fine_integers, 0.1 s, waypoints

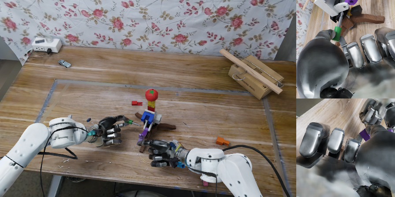R 412 19 109, 32 95 0, -28 9 96, 13, tips 34 -147 241, 32 -170 241, 29 -143 144, 51 -138 138, 63 -148 117. L 514 77 96, 43 -90 -4, -4 3 -100, 12, tips -38 158 226, -39 182 227, -14 157 133, 6 159 130, 23 168 117. Camera 36 -36 891, 60 4 -80, 6 -100 0
41190,1898,10947,216,19588,18670,1333,3361,-14707,24089,3200,-17005,24121,2861,-14282,14443,5080,-13850,13772,6313,-14826,11702,51356,7651,9556,-4817,20254,-19491,1212,-3840,15840,22561,-3946,18151,22663,-1406,15719,13292,568,15940,12989,2346,16841,11707

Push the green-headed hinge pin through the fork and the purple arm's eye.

41423,1819,10926,239,19559,18694,0,3357,-14691,24099,3200,-17003,24120,2861,-14282,14443,5080,-13850,13772,6313,-14826,11702,51340,7628,9544,-4882,20274,-19481,0,-3844,15828,22568,-3943,18144,22660,-1411,15727,13283,572,15933,12997,2345,16842,11706
